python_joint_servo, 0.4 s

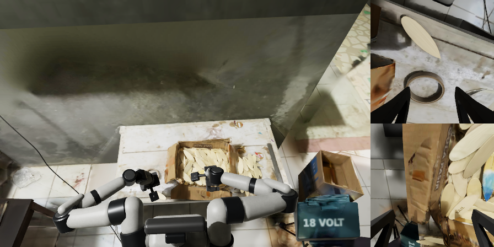R joints -53 72 -75 -142 -6 59 -57, 293 -172 145, -3 1 -100, 100 0 -3, 89. L joints -27 80 -49 -143 -44 -16 -74, 300 159 123, 5 2 -100, -34 94 0, 51. Camera -128 -41 1332, 57 -1 -82, -4 -100 -2
right.servo_j([-0.933, 1.261, -1.316, -2.478, -0.108, 1.028, -1.001])
right.gripper.move(0.089)
left.servo_j([-0.478, 1.389, -0.847, -2.496, -0.773, -0.282, -1.288])
left.gripper.move(0.051)

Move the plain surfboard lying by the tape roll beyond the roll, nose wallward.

right.servo_j([-0.932, 1.258, -1.321, -2.484, -0.108, 1.038, -0.997])
left.servo_j([-0.503, 1.322, -1.041, -2.506, -0.860, 0.033, -1.311])
left.gripper.move(0.052)
